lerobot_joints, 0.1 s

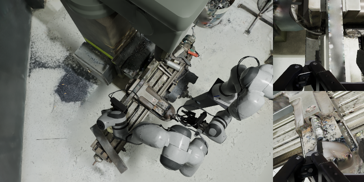R joints 51 9 42 -148 -79 106 1, 187 91 92, 90 0 -44, -19 -90 -40, 54. L joints 4 22 9 -113 -44 118 -50, 581 309 89, 0 -57 -82, -100 -1 0, 53. Camera 414 355 1410, 11 -14 -98, -79 -61 0
{"right_j1.pos": 50.7, "right_j2.pos": 9.0, "right_j3.pos": 42.4, "right_j4.pos": -148.2, "right_j5.pos": -79.1, "right_j6.pos": 106.4, "right_j7.pos": 1.5, "right_grip.pos": 61, "left_j1.pos": 4.1, "left_j2.pos": 21.6, "left_j3.pos": 9.0, "left_j4.pos": -113.2, "left_j5.pos": -43.6, "left_j6.pos": 117.9, "left_j7.pos": -49.7, "left_grip.pos": 61}

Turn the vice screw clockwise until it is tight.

{"right_j1.pos": 59.7, "right_j2.pos": 29.3, "right_j3.pos": 39.7, "right_j4.pos": -138.9, "right_j5.pos": -86.2, "right_j6.pos": 84.2, "right_j7.pos": -11.1, "right_grip.pos": 61, "left_j1.pos": 4.1, "left_j2.pos": 21.6, "left_j3.pos": 9.0, "left_j4.pos": -113.2, "left_j5.pos": -43.6, "left_j6.pos": 117.9, "left_j7.pos": -49.7, "left_grip.pos": 61}
